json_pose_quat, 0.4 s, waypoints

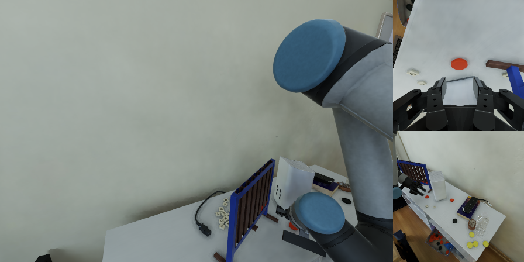R 396 46 57, 46 -54 -71, 77 64 0, 41. Camera 111 525 503, 90 -34 -28, -36 -93 0
{"arm": {"position": [0.396, 0.046, 0.057], "rotation": [0.348, 0.392, 0.836, -0.162], "gripper": 0.041}}

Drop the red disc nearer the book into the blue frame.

{"arm": {"position": [0.407, 0.031, 0.022], "rotation": [0.346, 0.389, 0.838, -0.162]}}
